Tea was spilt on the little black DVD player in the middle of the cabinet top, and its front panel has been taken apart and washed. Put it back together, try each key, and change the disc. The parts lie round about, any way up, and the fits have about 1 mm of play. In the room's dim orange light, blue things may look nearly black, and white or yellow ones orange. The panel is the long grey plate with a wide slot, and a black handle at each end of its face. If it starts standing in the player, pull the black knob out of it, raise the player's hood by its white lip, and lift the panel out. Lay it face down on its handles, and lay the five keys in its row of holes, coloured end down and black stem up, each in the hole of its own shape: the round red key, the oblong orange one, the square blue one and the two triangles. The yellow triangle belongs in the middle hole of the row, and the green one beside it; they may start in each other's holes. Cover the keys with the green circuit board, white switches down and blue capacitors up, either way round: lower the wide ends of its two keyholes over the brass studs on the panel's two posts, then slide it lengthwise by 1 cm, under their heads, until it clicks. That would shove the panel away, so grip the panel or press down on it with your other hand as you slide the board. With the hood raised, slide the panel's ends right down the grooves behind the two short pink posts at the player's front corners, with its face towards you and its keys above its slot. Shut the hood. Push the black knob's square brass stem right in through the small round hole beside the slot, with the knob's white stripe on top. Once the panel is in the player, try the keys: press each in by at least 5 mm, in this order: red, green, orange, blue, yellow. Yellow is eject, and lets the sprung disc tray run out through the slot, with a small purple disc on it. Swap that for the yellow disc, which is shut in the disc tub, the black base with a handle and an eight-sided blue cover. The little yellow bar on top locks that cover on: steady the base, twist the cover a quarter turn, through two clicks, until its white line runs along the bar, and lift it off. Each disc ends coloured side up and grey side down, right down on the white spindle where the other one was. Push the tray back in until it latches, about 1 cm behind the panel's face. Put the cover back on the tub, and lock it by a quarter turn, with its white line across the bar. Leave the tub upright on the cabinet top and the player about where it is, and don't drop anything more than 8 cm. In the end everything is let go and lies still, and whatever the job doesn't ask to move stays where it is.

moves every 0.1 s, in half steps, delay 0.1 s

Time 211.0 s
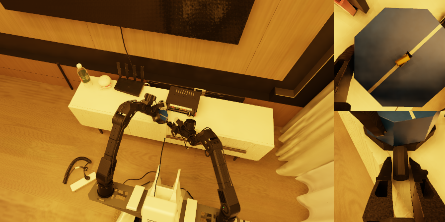C559 R505830423430536562566500575016 L494825434558580516526500403089

L500502502499538502490
L500502502500522502490
hold
hold
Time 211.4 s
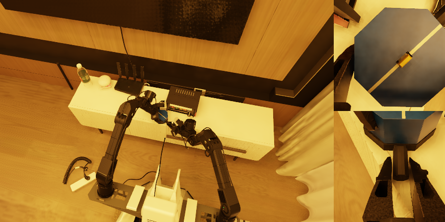C559 R505830423430536562566500575016 L494825434559581504506500400089

hold
L502496500
L501492498
L500490498
L496492501
L497492505
L495494505
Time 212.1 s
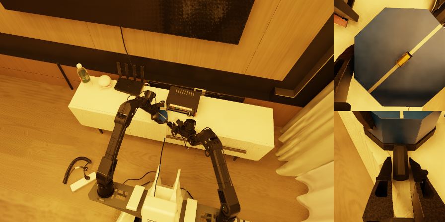C559 R505830423430536562566500575016 L494825434559581503506500400089

L500492502
L506488499
L507484496
L506482499
L502486501
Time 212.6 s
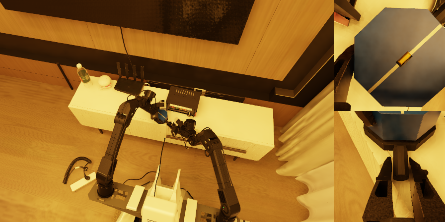C559 R505830422430536562566500575016 L494824434558581504506500400089

L502490501
L502492501
L502494501
L502494501
L502494501
L502494501
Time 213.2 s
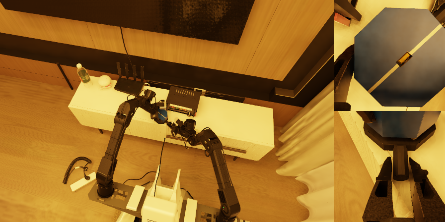C559 R505830422430536562566500575016 L494823434558581504506500400089

L502496500
hold
hold
hold
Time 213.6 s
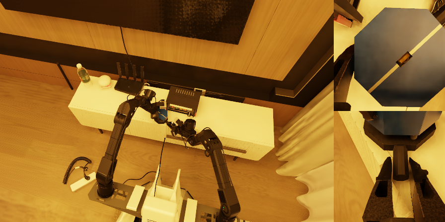C559 R505830422430536562566500575016 L494822434558581504507500400089

hold
L500490500
L502478500
L500452500
L499430504
